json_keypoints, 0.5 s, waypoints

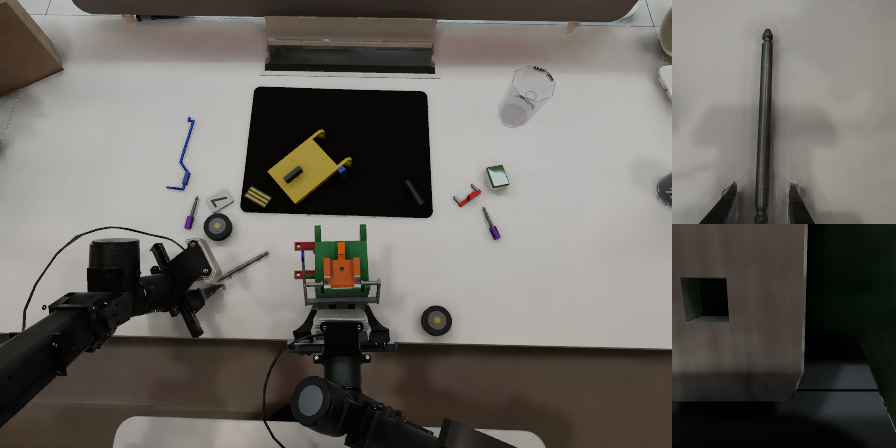R 275 -10 31, 96 4 -26, 5 -100 1, 76. L 308 216 11, 36 -55 -75, -84 -54 0, 24. Camera 143 -4 756, 35 1 -94, 4 -100 0
{"right": {"points": [159.3, -14.8, 62.5, 272.7, 38.4, 30.4, 277.2, -57.7, 31.1]}, "left": {"points": [264.8, 282.7, 101.5, 289.7, 204.4, 11.4, 326.3, 228.0, 11.5]}}

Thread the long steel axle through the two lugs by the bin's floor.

{"right": {"points": [159.6, -12.5, 61.8, 274.4, 19.6, 30.6, 276.5, -36.5, 31.1]}, "left": {"points": [266.1, 282.1, 99.4, 300.0, 211.7, 7.8, 316.8, 222.6, 7.8]}}
